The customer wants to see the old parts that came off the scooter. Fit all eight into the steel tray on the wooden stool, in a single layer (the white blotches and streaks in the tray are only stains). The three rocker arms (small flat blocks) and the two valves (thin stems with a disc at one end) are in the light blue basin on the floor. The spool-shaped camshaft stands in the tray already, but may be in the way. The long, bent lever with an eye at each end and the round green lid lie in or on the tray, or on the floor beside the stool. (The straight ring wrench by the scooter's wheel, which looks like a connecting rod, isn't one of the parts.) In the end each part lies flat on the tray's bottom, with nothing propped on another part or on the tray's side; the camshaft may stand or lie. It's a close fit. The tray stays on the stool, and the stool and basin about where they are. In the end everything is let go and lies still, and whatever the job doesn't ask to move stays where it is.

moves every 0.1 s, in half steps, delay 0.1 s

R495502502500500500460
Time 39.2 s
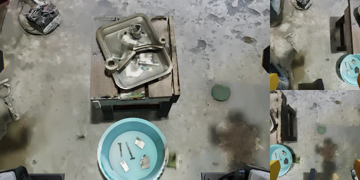C572 R585639309498588547600501502094 L410640307500588548600500499094

R492506505500500500460
R471518521500498500474
R450528537500496500492
R457524531
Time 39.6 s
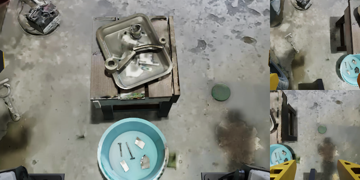C572 R582641310497588547600501504050 L410640307500588548600500499094

R458528534497502501500
R454530539498502499500
R441536547498500499500
R456530533
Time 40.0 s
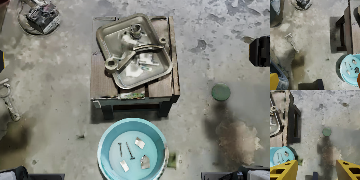C572 R573646316495589546600502508048 L410640307500588548600500499094

R458528534498502499500
R454528539
R441536547500500500500
R456532533
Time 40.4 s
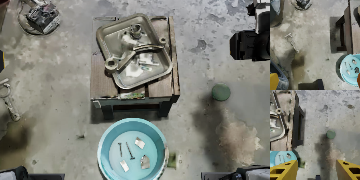C572 R565651323494589545599501511048 L410640307500588548600500499094

R456530533498500499500
R452528538
R439536546500498500500
R454528534
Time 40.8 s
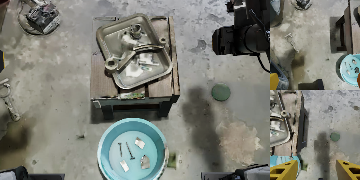C572 R557657328493590544599502513048 L410640307500588548600500499094

R455526537500500500500
R448520543504500499500
R434524553504498499500
R450512544
